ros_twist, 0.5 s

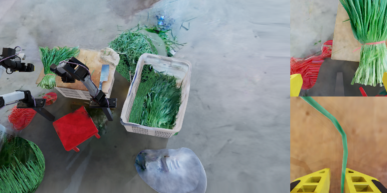R 189 -12 394, 23 1 -97, 0 -100 -1, 15. L 192 270 564, 41 -1 -91, -1 -100 0, 94. Camera -612 -613 1703, 45 0 -89, 0 -100 0

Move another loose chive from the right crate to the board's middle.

right_twist: {linear: {x: 0.001, y: 0.000, z: 0.000}, angular: {x: 0.00, y: 0.00, z: 0.00}}
right_gripper: {position: 0.013}
left_twist: {linear: {x: 0.000, y: 0.000, z: 0.000}, angular: {x: 0.00, y: 0.00, z: 0.00}}
left_gripper: {position: 0.094}
